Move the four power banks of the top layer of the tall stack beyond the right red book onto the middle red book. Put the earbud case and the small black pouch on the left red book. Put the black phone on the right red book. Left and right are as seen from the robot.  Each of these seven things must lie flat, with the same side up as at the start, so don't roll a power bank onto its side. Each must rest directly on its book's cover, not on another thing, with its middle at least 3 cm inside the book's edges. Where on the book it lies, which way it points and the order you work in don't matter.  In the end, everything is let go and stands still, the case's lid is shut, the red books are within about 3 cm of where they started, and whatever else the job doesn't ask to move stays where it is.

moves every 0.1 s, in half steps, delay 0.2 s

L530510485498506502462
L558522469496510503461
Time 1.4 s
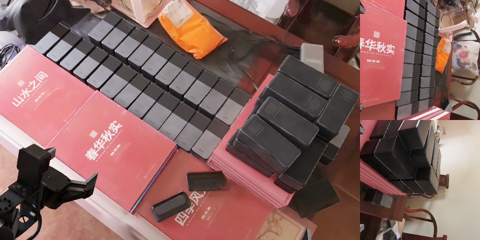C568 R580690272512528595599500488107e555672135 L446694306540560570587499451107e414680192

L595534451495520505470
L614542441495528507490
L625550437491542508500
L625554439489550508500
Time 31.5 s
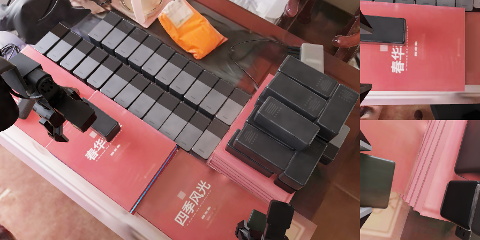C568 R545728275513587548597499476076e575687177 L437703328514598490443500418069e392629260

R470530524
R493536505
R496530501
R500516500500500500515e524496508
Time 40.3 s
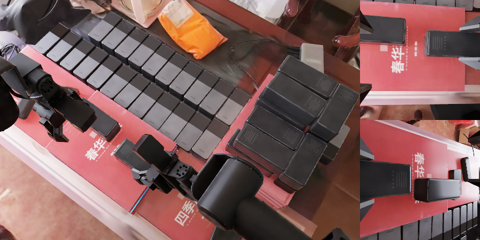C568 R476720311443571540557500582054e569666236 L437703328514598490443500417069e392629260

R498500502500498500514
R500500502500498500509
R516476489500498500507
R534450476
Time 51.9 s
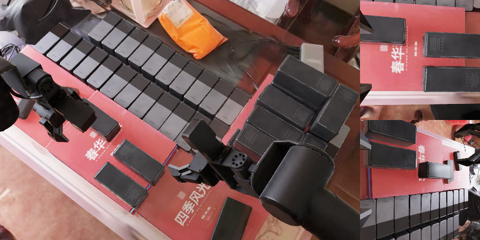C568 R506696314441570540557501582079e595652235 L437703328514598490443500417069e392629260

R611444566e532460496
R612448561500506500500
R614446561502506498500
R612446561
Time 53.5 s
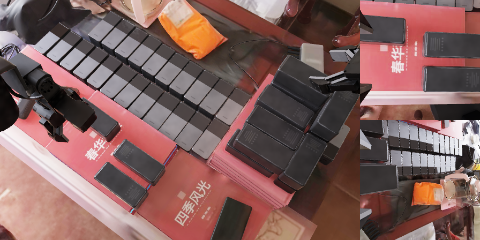C568 R576669351445571545563500577079e602627242 L437703328514598490443500417069e392629260

hold
hold
R496532501
R492562499
R493572497
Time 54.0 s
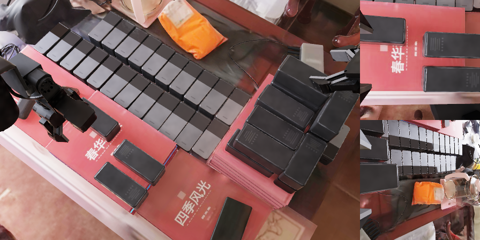C568 R576671352445570545563499578079e601628242 L437703328514598490443500417069e392629260

R497560496
R500534498500500500460
R502516498500500500460
R502504500500500500460
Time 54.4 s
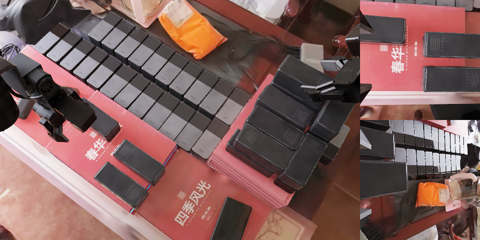C568 R575682351445570545563500578068e600632242 L437703328514598490443500417069e392629260

R500504500498500500460
R500504500498500500460
R502504500500500500460
R502504498
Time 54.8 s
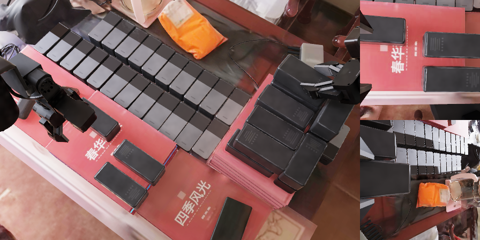C568 R575682352445570545563500578054e599632242 L437703328514598490443500417069e392629260

R500504498
R502504498
R502504498
R502504500
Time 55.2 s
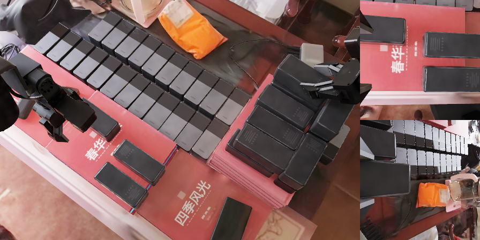C568 R575682352445570545563500578054e599632242 L437703328514598490443500417069e392629260

R502504500
R502504498
R502504498
R502504500
R485478505
R470452511
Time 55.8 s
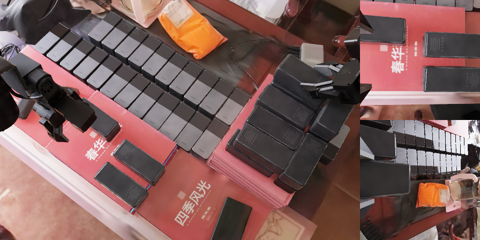C568 R575682352445570545563500578054e599632243 L437703328514598490443500417069e392629260

R421440510502496500490
R383440506504494501490
R359464495502492502490
R362484490502494502490
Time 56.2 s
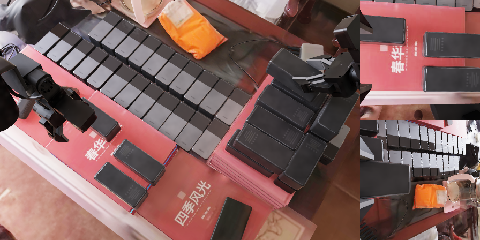C568 R562675352445571544563501578054e597630244 L437703328514598490443500417069e392629260

R363508484502494502490
R366524479502494502490
R371540470501494504490
R376548465e454556504
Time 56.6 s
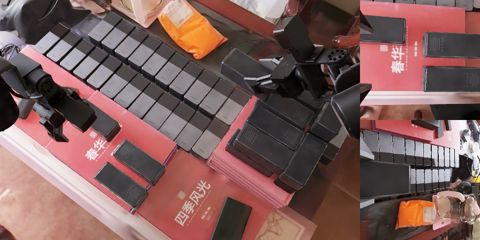C568 R535677350445572543561499579054e590634247 L437703328514598490443500417069e392629260

R385558459e455560498
R386560453
R393564446498496502490
R396566441
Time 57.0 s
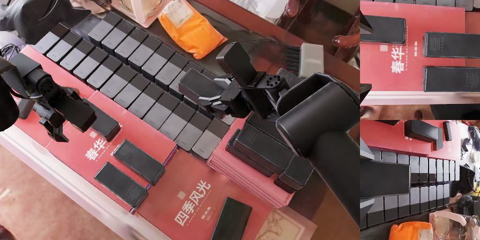C568 R512690342444571543560499580054e582645247 L437703328514598490443500417069e392629260

R401574436
R407580431500496502490
R432582447
R453582466
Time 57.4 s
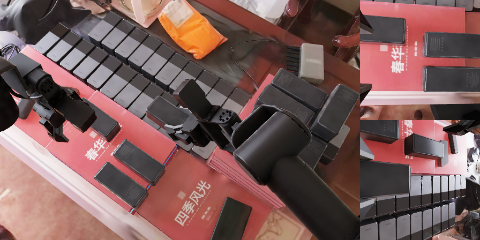C568 R493706330444571542559499581054e575656243 L437703328514598490443500417069e392629260

R479564485
R491542494
R494516503
R496506501e503492508
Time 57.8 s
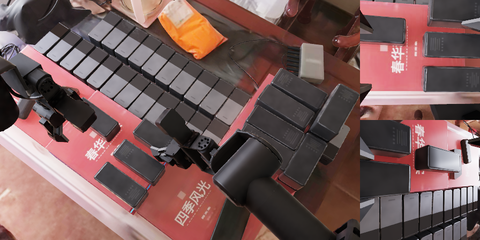C568 R487719325443571541558500581054e571662240 L437703328514598490443500417069e392629260

R494500501500498502514e506488509
R500500502500498500510
R508490497500500500508
R512482490
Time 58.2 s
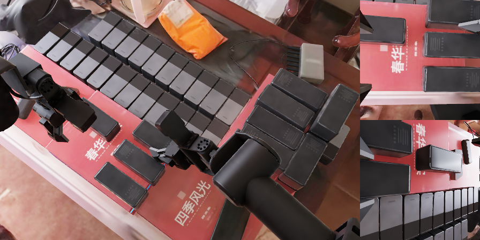C568 R487720326442571541558500582062e571661240 L437703328514598490443500417069e392629260

R518470489
R522464488
R515476493
R506492499
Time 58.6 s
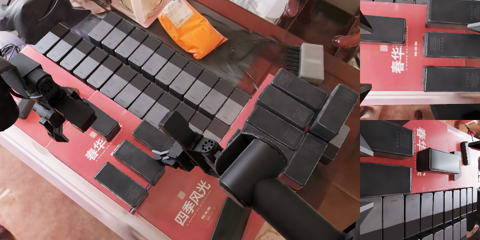C568 R490715323442571540557501582063e575661240 L437703328514598490443500417069e392629260

hold
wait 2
R515474469
R528448438
R531436432
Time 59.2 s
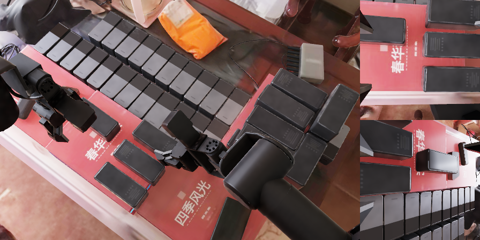C568 R492713320442571540558501582063e579661238 L437703328514598490443500417069e392629260

R529438432
R518464462
R505488491
hold
